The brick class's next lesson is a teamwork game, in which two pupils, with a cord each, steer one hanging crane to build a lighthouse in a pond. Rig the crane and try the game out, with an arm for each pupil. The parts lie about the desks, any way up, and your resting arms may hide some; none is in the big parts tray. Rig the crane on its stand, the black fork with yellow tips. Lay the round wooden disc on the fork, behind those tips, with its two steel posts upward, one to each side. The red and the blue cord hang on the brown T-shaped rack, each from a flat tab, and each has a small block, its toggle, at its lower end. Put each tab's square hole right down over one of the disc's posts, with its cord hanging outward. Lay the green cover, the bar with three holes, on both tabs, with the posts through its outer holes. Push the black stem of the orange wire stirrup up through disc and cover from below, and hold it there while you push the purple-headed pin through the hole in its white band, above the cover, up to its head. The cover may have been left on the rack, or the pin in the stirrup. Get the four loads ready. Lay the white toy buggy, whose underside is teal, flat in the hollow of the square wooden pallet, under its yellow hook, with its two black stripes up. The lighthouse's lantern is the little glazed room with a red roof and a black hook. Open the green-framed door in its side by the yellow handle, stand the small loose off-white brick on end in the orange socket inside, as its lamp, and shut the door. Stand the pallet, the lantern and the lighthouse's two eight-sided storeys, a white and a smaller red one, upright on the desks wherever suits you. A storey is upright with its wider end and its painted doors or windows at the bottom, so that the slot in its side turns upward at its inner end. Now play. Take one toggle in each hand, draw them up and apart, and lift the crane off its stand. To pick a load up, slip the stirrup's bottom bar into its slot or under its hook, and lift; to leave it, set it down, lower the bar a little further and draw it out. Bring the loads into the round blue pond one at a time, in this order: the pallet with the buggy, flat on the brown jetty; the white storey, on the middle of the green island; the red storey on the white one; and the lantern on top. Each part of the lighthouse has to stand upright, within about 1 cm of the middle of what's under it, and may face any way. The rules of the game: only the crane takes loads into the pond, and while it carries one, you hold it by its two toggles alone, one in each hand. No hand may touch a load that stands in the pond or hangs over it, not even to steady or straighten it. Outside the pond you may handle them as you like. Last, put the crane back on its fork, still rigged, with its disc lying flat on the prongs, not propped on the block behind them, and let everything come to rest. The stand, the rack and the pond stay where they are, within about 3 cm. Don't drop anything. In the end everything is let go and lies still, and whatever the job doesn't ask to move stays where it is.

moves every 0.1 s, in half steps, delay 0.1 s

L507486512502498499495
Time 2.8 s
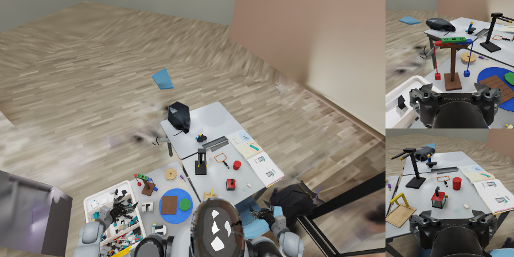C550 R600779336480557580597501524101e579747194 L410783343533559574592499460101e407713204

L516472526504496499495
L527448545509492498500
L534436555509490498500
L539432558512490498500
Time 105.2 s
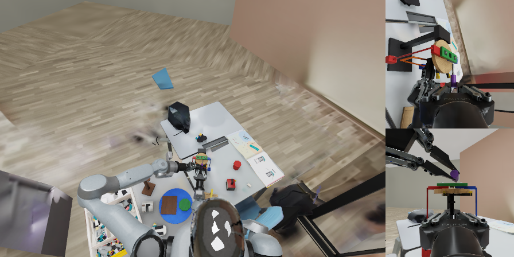C550 R520780405509487599600500491010e591770289 L520764386584547526550413495013e395687316

R504476502
R504476502
R504486502e498502494
R504494502e497504493
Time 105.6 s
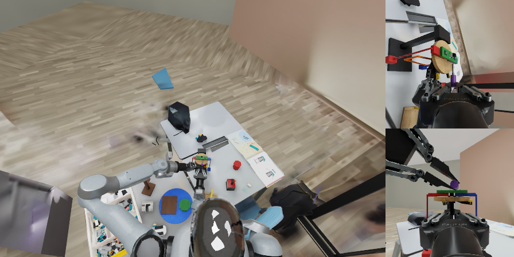C550 R520776406509487599600500491010e592770289 L520764386584547526550413495013e395687316

hold
hold
hold
L500500503503494500490
L498500504507490499490
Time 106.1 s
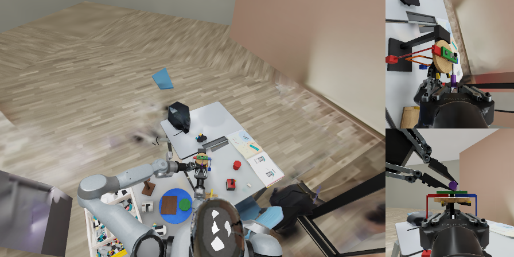C550 R520777405509487599600500491010e592770288 L520763387584547528550413495013e394687315

L502500496507488499490
L502502496507486499490
L503502497504492499490
L504502502503496500490e495518494
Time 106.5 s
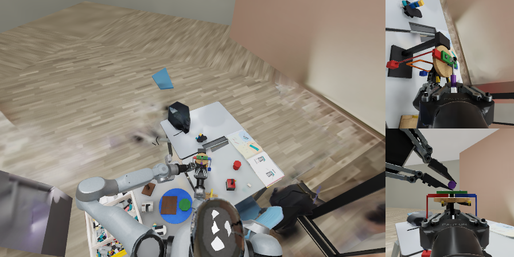C550 R520776405509487599600500491010e592770288 L520763388581544538549413495013e393689313

L501502504e495518494
hold
hold
hold
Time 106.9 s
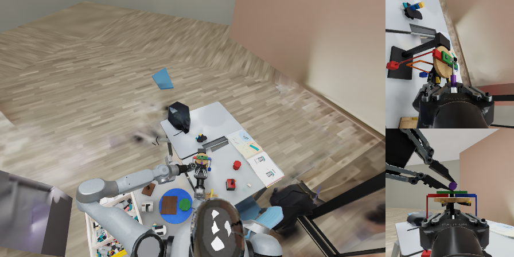C550 R520776405509487599600500491010e592770288 L520763389581544539550413495014e393691313

hold
L501502502497502500507
L501502504
L500500510
L502500509
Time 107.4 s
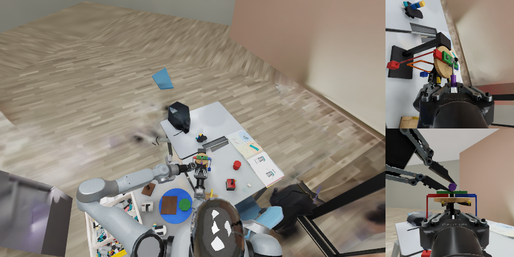C550 R520776405509487599600500491010e592770288 L520764389581544538550413495014e393691313

L503500510
L502498512e501514502
L500498510e500516500
L499500511
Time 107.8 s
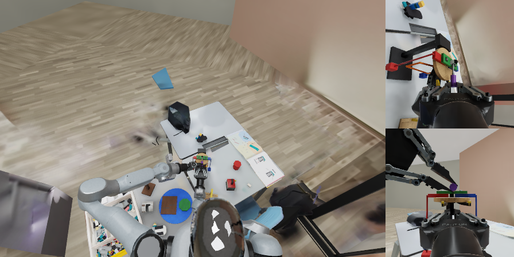C550 R520776405509487599600500491010e592770288 L520764391581544538549413495014e393692314

L500500513
L502500512
L502500512
L503500513
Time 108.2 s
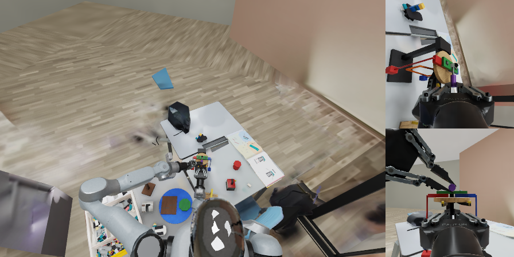C550 R520776405509487599600500491010e592770288 L520764394581544538550413495014e394693315

L502500512
L502500512
L502500512e503512503
L502500509e501512502
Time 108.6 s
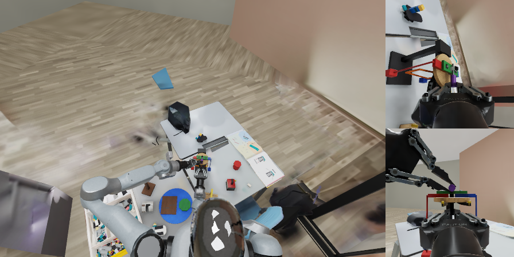C550 R520776405509487599600500491010e592770288 L521764396581544538550413495014e395693316

L499500506
hold
hold
hold
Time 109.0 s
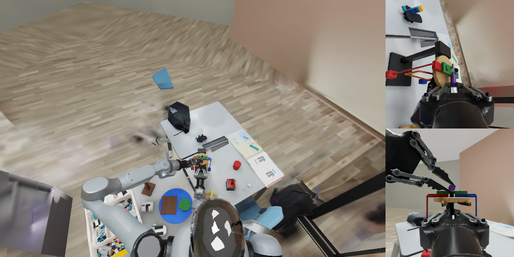C550 R520776405509487599600500491010e592770288 L521764396581544538550413495014e395694316

hold
R500500500500500500515 L503500500500500500514
R500500500500500500515 L501500502500500500512
R501502502500500500512 L500500500500500500509
R501504502
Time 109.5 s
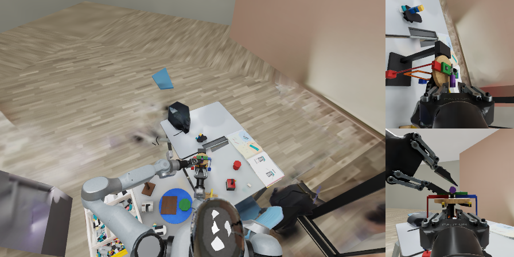C550 R520776405509486599600500491022e592770288 L521764396581544538550413495024e395694316

R501504502
hold
R501504502
R501504502
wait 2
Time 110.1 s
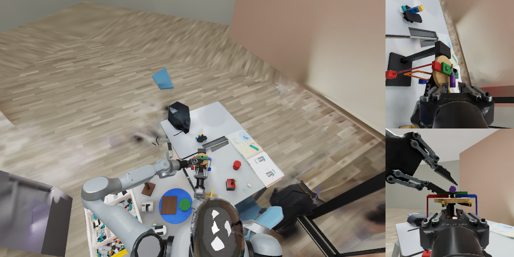C550 R520776405509486599600500491023e593771286 L520763396581544538549413495025e393694314

hold
R498504476 L482490491
R497506451 L463480483
R496512438496492498500 L447476476501502504540
R500512443495484497500e551496451 L444480466502506509540
R504506458496486495500e545494461 L456486471502504506540
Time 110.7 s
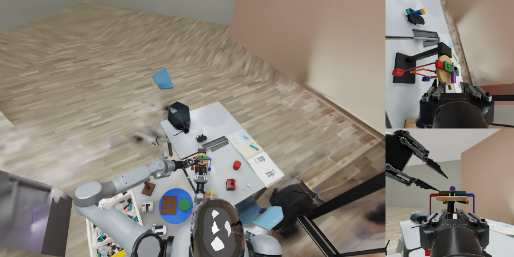C550 R520777396503487599600498496023e598770283 L511760391580547537552415494054e390692308

R508504478493480495500 L469510471503510513528
R509498492492470493500 L475532463506516523517
R519494498494468489540 L475536466509518526508
R513490497494466489540 L474536462506518526500
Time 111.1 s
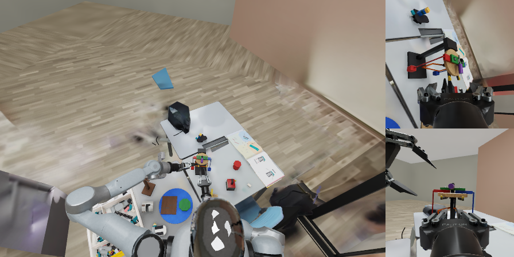C550 R521779393484493598599493516034e612764279 L505765384576557531563424485082e387690303

R504496489492466491539 L479528471504514520500
R499498483492468491521e564452490 L484520477503512516500
R485504469492466491509e553458486 L491510489502506509500
R481510461492468491500
